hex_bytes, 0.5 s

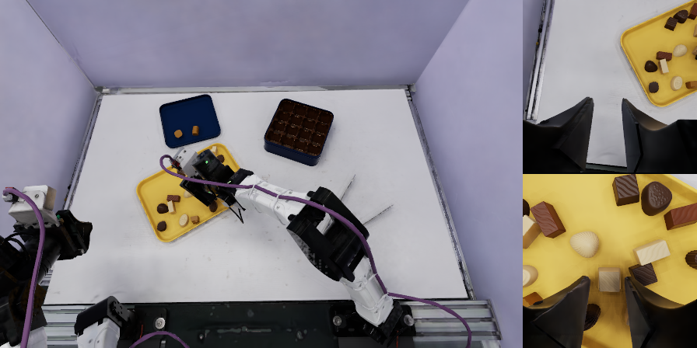R -182 772 328, -61 70 36, 50 0 86, 39. L -403 593 167, -8 54 84, 100 0 10, 30. Camera 803, -1 90 44, 100 1 0

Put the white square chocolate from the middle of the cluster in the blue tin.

7FC8038038008008008D2800800800800800800A4E
